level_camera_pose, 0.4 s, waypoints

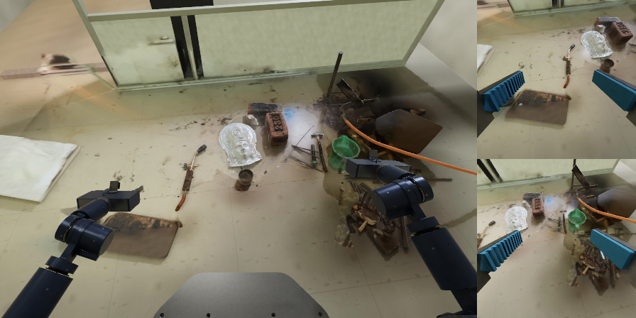R 432 677 493, 3 65 76, 100 1 -5, 92. L -422 746 416, -1 68 74, 100 2 0, 91. Base. Camera 1221, -1 80 59, 100 1 0
R608669373503565576600501495092 L395686354499568574600502500091 B500500500

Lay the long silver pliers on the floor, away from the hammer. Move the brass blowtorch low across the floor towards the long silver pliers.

L395686354499568573600502500091 B516489507
